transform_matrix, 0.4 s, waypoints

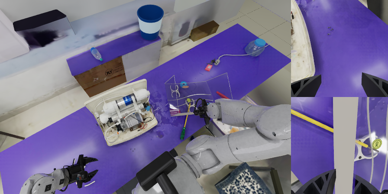R 166 -461 149, 29 -15 -95, 84 -43 32, 7. L 248 240 173, -6 -61 -79, -80 50 -33, 58. Camera 82 29 1018, 39 -25 -89, -55 -84 0
right matrix: 0.456 0.843 0.286 0.166 0.890 -0.431 -0.149 -0.461 -0.002 0.322 -0.947 0.149; gripper: 0.007
left matrix: -0.593 -0.803 -0.058 0.248 -0.614 0.498 -0.612 0.240 0.520 -0.328 -0.789 0.173; gripper: 0.058

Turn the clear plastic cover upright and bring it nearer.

right matrix: 0.417 0.861 0.291 0.159 0.909 -0.395 -0.136 -0.460 -0.002 0.322 -0.947 0.147; gripper: 0.020
left matrix: -0.586 -0.808 -0.055 0.248 -0.620 0.491 -0.611 0.240 0.522 -0.324 -0.789 0.173
